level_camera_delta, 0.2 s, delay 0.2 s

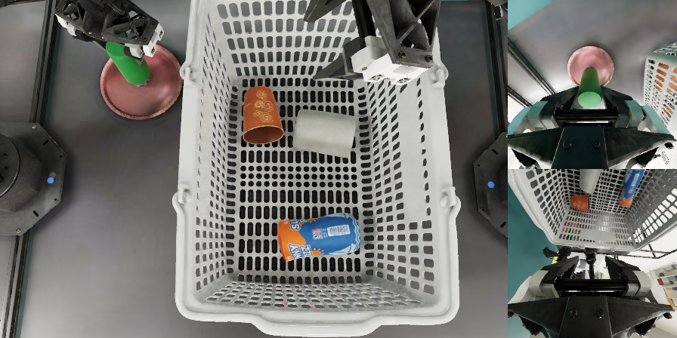R 65 403 227, -47 88 -6, 13 0 -99, 61. L -224 673 368, 0 100 0, 94 0 -35, 48. Camera 794, -1 97 24, 100 1 0

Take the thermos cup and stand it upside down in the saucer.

R500500500500500500501 L499508497501500499458
